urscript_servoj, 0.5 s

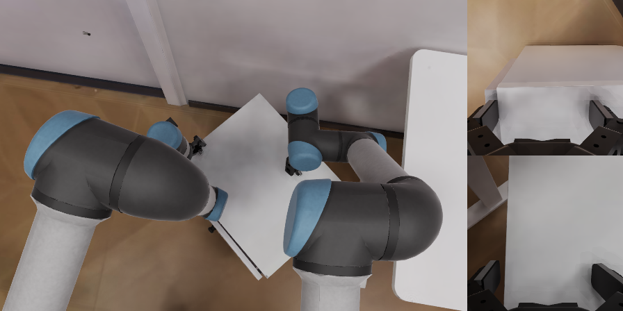R joints -174 -9 68 -129 -104 138, 622 -108 -276, -31 -27 -91, -76 65 7, 85. L joints -192 -15 100 -177 -94 -62, 572 249 -271, 3 -8 -100, 76 -64 8, 85. Camera 320 69 989, 23 4 -97, 16 -99 0
servoj([-3.0409, -0.1647, 1.1937, -2.2444, -1.8075, 2.4087]) # right
rq_move(1) # right
servoj([-3.3518, -0.2629, 1.7375, -3.0910, -1.6427, -1.0792]) # left
rq_move(0) # left

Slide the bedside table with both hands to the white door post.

servoj([-3.0391, -0.1815, 1.2383, -2.2984, -1.7893, 2.4043]) # right
servoj([-3.3542, -0.2539, 1.7240, -3.0840, -1.6424, -1.0832]) # left
